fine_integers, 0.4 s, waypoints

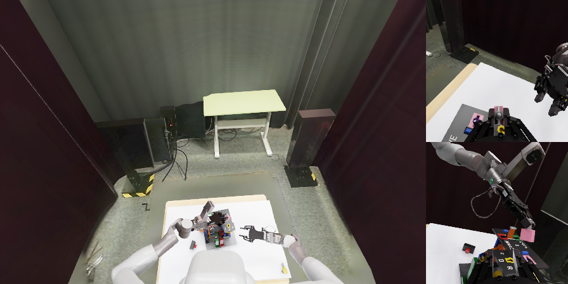R 344 -161 234, 24 97 4, 92 -24 32, 30. L 426 -74 268, 32 -87 -39, -90 -40 17, 13. Camera -55 -9 1386, 71 -2 -71, -6 -100 -3
34442,-16064,23421,-12104,-13216,-16400,3003,42550,-7446,26818,18681,-10611,10891,1345

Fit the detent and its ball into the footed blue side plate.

33026,-14414,22215,-11776,-13346,-17005,2970,36623,-6878,26212,13885,-15485,11636,0
